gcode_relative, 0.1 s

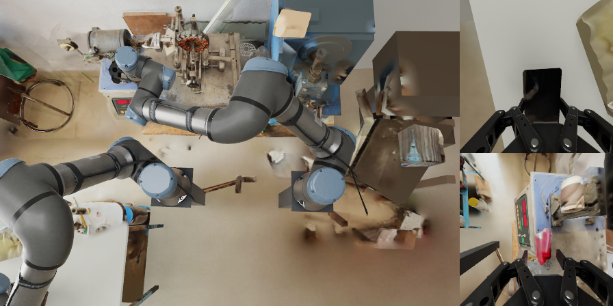R 428 416 269, 17 13 -98, 99 -2 17, 67. L -428 766 290, 0 0 -100, 99 -12 0, 77. Camera -113 -9 1434, 21 5 -98, 4 -100 -4

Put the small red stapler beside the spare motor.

T1 G91 G1 X1.3 Y0.4 Z-4.6 A0.0 B0.0 C0.0 S67.6
T2 G91 G1 X0.0 Y0.0 Z0.0 A0.0 B0.0 C0.0 S37.2
